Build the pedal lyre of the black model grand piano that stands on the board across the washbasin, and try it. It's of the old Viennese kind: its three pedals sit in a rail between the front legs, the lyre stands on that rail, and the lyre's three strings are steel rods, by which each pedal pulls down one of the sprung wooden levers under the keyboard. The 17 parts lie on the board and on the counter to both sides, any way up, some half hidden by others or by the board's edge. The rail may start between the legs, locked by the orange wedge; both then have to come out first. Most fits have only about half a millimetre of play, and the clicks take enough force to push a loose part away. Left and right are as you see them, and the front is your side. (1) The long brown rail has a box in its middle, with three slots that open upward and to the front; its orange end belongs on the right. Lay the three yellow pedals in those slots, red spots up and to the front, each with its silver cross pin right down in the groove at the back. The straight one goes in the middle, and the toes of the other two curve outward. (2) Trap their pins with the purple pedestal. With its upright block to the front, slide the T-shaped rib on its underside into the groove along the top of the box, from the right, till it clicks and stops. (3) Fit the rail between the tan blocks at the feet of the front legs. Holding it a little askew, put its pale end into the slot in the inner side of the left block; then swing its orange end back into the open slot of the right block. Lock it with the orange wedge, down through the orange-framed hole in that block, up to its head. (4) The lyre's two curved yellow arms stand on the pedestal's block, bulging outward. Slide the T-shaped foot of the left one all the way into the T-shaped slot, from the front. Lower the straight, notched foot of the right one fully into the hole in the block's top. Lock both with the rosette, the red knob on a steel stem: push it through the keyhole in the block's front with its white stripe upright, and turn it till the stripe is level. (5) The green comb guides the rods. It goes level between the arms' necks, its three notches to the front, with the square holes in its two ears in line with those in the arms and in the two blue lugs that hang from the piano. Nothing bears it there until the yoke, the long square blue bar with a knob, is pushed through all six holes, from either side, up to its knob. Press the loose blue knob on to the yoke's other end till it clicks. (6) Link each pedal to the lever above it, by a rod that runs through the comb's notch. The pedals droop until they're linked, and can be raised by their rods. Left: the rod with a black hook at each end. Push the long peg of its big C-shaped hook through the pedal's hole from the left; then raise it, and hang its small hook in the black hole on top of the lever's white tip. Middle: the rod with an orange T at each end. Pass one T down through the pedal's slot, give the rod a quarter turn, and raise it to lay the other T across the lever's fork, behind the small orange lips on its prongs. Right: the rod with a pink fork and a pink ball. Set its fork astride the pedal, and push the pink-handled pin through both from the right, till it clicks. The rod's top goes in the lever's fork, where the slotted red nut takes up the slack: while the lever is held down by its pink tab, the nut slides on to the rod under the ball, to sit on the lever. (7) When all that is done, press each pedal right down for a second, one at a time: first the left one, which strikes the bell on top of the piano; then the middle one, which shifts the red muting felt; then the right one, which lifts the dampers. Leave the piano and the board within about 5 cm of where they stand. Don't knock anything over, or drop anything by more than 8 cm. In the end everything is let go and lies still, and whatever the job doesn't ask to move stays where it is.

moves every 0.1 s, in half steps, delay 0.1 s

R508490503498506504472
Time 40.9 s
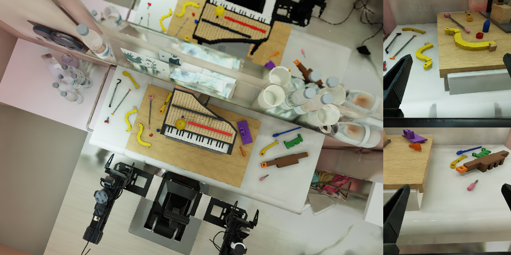C588 R568798168533501594594497467101 L416795224541499591591500459101

R517478506495510511472
R534464518490518517484
R546458529486522522500
R551464540483524524500
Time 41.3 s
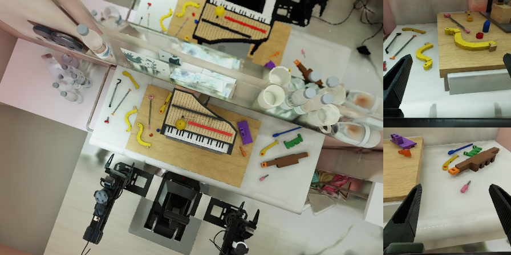C588 R575792169545508589589505454074 L416795224541499591591500459101

R550472551480522522500
R537486538484516516500
R539492542484518516500
R548490549486522516500
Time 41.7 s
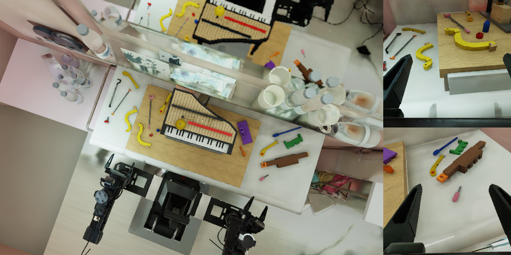C588 R582787175554520582582511443074 L416795224541499591591500459101

R538492552486514514500
R542504551486518514500
R551506554487522514500
R547508559487518512500
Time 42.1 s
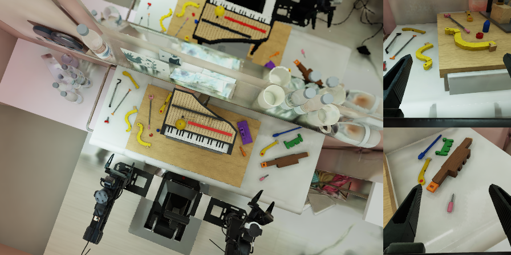C588 R591785184563531571571514431074 L416795224541499591591500459101

R547516559487520512500
R549524561487522510500
R550528565485520510500
R530524547489512507500
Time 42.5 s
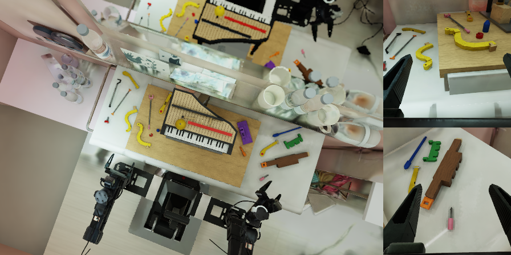C588 R599786193571538560560514421074 L416795224541499591591500459101

R529530543491512507500
R538534548491516507500
R545538559489518505500
R531532543491512505500
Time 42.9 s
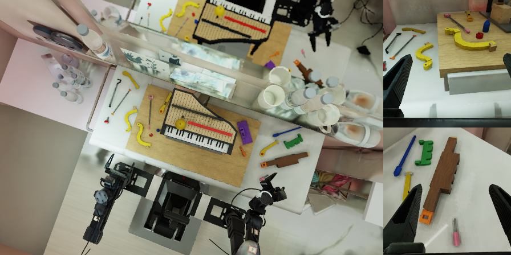C588 R607791202576544548549511413074 L416795224541499591591500459101

R529542539491512505500
R535546540492518503500
R540554550490518503500
R526544537492510503500
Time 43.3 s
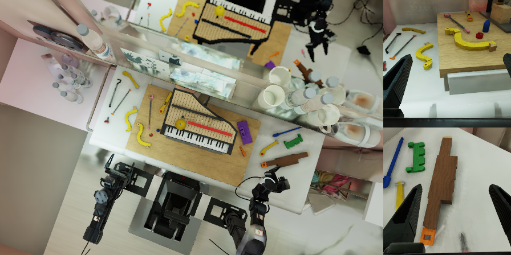C588 R613797208579546540540509409074 L416795224541499591591500459101

R524546533492510503500
R526546529494514501500
R524546531494512501500
R519544526492508503500
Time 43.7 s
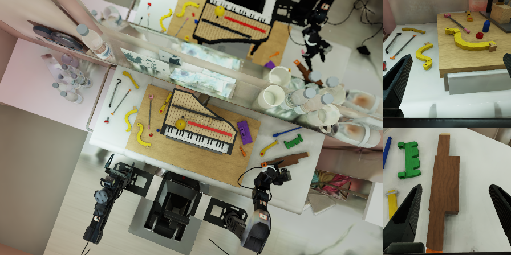C588 R618804213582548531532505406074 L416795224541499591591500459101

R517534522494506503500
R512520515
R509518509498504500500
R507516509500506500500
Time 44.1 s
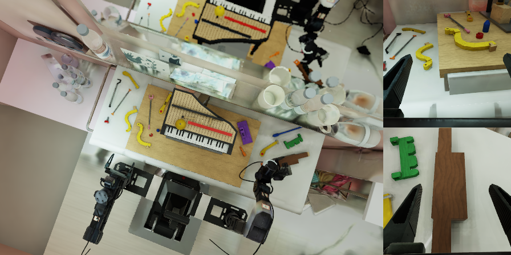C588 R620809217583550526529503404074 L416795224541499591591500459101

R507516509
R507516511498504500500
R507514509
R507514509498504500500
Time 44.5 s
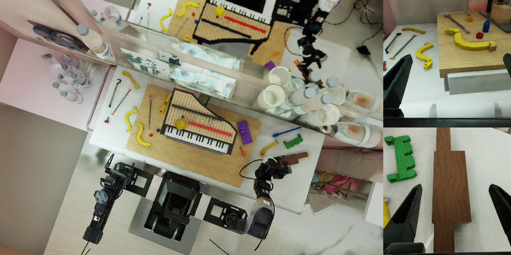C588 R622812218583550523526502403074 L416795224541499591591500459101

R505512507
R503508506
R500504504
hold
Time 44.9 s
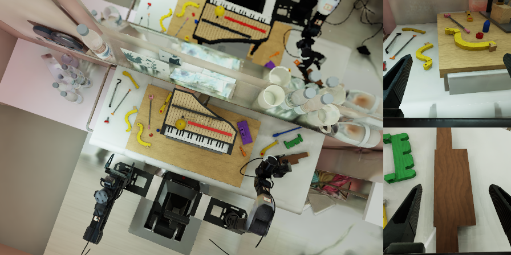C588 R622814219584550522525501403074 L416795224541499591591500459101

hold
hold
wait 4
R510514501500498500500
R519526504498496502500
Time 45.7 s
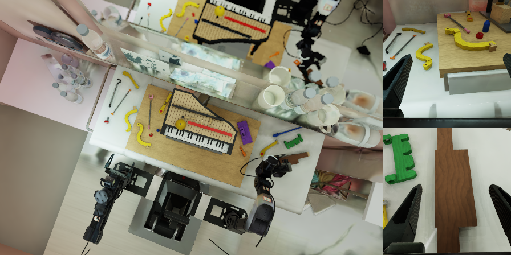C588 R623814219584550522524502403074 L416795224541499591591500459101

R524534501
R522530501
R520526502
R514520502
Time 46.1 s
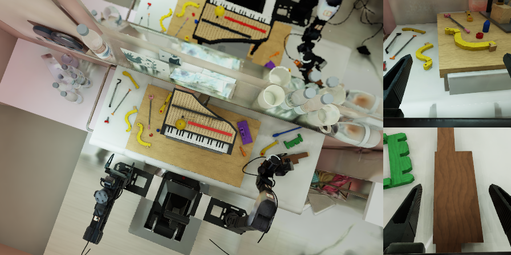C588 R627818220583550523525502403074 L416795224541499591591500459101

R512514501
R510512503
R513510505
R513508505
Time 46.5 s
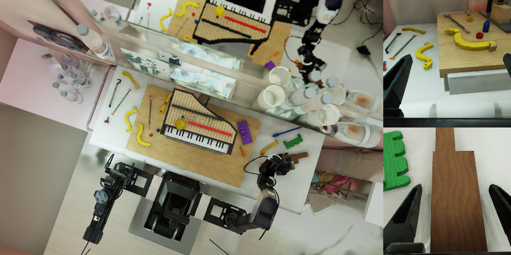C588 R629821221583551522525501403074 L416795224541499591591500459101

R512508503
R513506505
R508504503502500500464
R504502502502500500464
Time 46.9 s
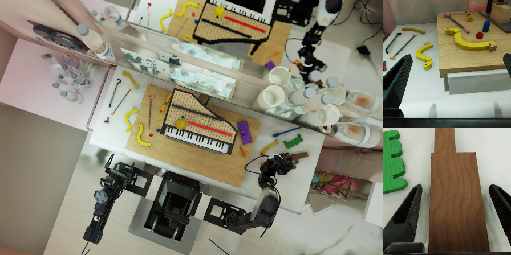C588 R631822221583551522525501403067 L416795224541499591591500459101

R502500502502498500478
R502500500500498500489
R502498500500500500489
R502498500500500500489
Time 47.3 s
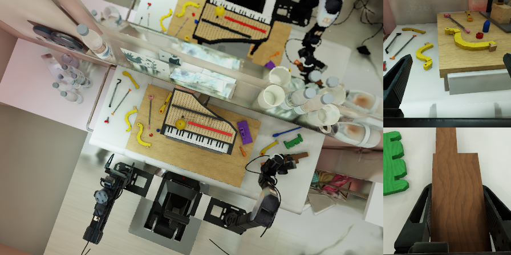C588 R631822222583551523526501403049 L416795224541499591591500459101

hold
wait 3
R500486500 L508488499502506504464
R500472502 L518478498505512507464
R487454510506496501490 L532460498507522511479
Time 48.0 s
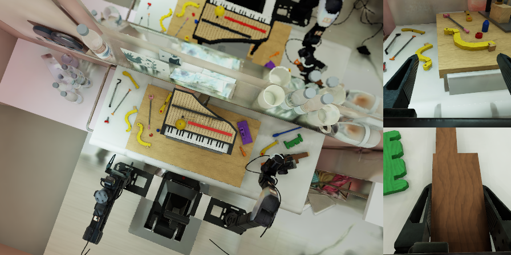C588 R631822221583552522526500403049 L417795224543499590590502457078

R478436521514494502490 L540448499510528515500
R460434533523488507490 L544446499512530515500
R443442543530484513490 L544448499512528515500
R454458534523488509490 L530464500509518509500
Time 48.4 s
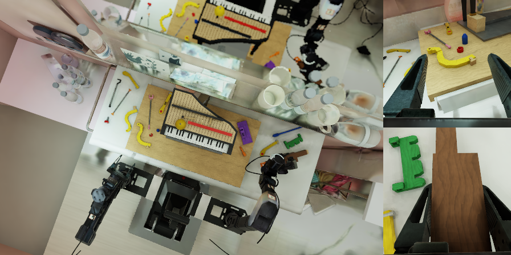C588 R626815225578555530530509405049 L425785224560498580580515441066

R451460530519486510490 L529466503509518509500
R441460531524484513490 L536464500511522511500
R447460528521486512490 L534466500509522509500
R444458525520486512490 L525466507511514509500
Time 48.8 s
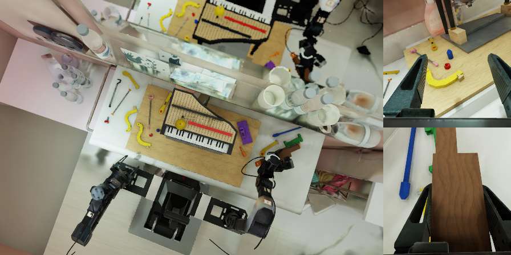C588 R616810230569558544537524410049 L431778223571497570569525431066

R436460524520486518490 L538464500513524509500
R442460523520486514490 L534468500511520507500
R442456521520486514490 L534472500511520507500
R434458518520486518490 L538468500515524508500
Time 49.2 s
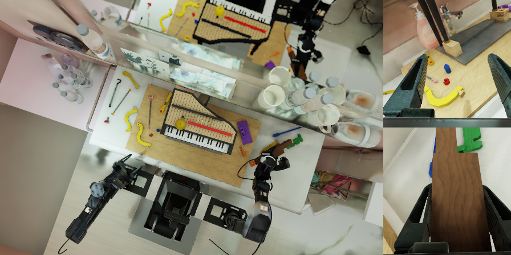C588 R604806235556560557540540418049 L438772224581496559556536425066

R439458515518486514490 L532472502513520507500
R437456513518486516490 L529474509511514507500
R431456510518484520490 L536472502515520508500
R438458507518486516490 L536472500513520505500
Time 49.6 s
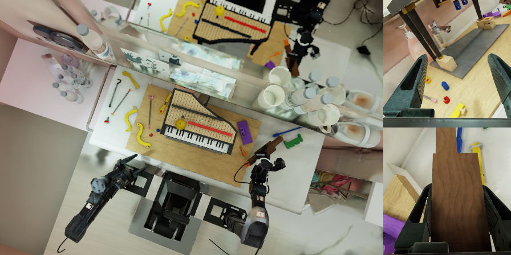C588 R593802237544561566541551424049 L444767224588495547544545422066

R438456503516486516490 L534476502513518505500
R430456500514484520490 L540476497517522506500
R436458499514486518490 L536478500515520504500
R435454497514486518490 L536480500512520503500
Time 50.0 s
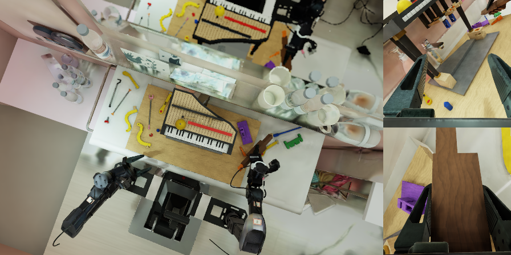C588 R581796237529561573539562432049 L451762224594495534531554422066

R431456492513484523490 L538480500516522502500
R437456491512484519490 L536484500514520502500
R438454487512486519490 L536486502514518502500
R432454484513484523490 L538486498516522502500
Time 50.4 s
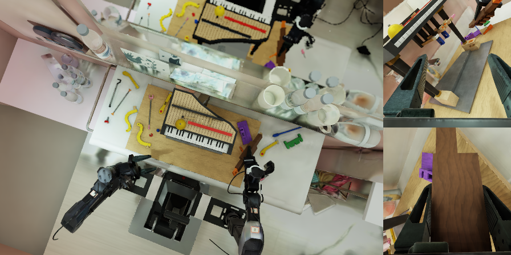C588 R567791235511560579534572440049 L459758224598493518518564425066

R436456483512484521490 L536488500514520502500
R437456479510484519490 L536490500514518500500
R434458473509484521490 L538490496516520500500
R439458475509484521490 L536494498514520500500
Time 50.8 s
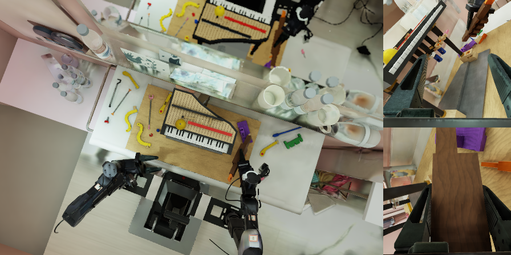C588 R555785231493558581527579446049 L466756223600493503507572431066

R440454471509484521490 L536496498516520498500
R438456465505484524490 L540498495518520498500
R442458467505484522490 L536500496514518500500
R443458462504484520490 L536500496514520498500
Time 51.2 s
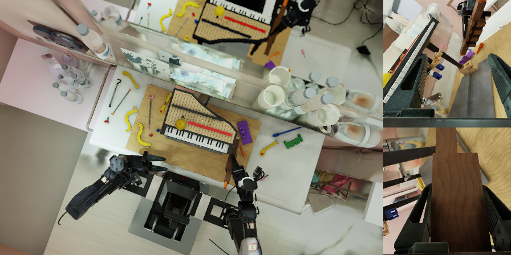C588 R544780225476555580520583448049 L473755222599493489499580439066

R443458456503482522490 L538500494516522496500
R445460458504482520490 L536504496514520498500
R449458456504484520490 L536506494516518496500
R448460450501482522490 L535508492517520494500
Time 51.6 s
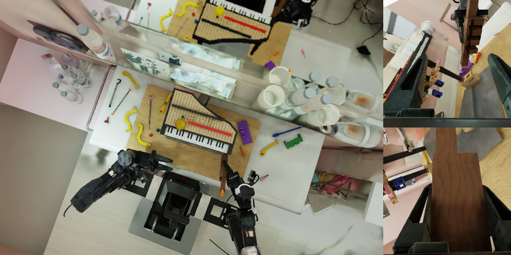C588 R535775219462552576513585449049 L479755221597493476493585448066

R452462451500482520490 L533510490514520496500
R447456460505480522490 L537514490515522494500
R440452465505478526490 L541516485519526492500
R457464477506484517490 L531516492512516497500
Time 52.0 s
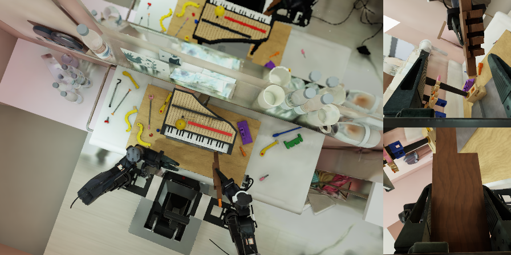C588 R525770210445547569506585447049 L486757219592492461490591460066

R457468507512484515490 L520510496506510497500
R445470529516482518490 L513504492507510495500
R446480535514482516490 L515506494507508495500
R441494533510482515490 L510508499
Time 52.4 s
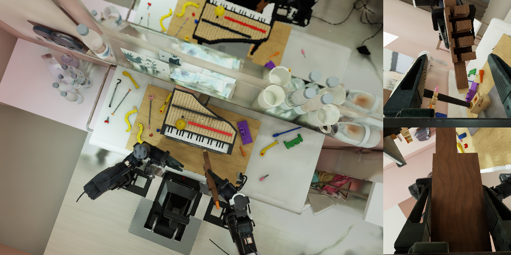C588 R515762212431532565500590457049 L490759218588493453490594467066

R436492536512480517490 L504502498
R441492529512480515490
R450498522510484513490
R453498516507484511490
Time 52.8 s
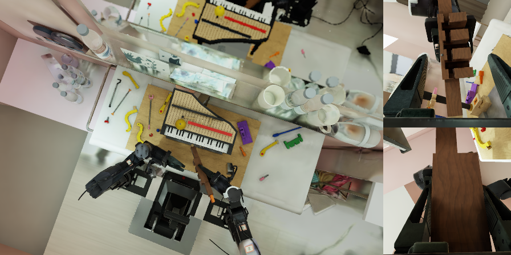C588 R506760218422521560496593463049 L490760218588493452490594467066

R459498509507486509490
R467498508507488507490
R470498505505490507490
R480498504503494506490
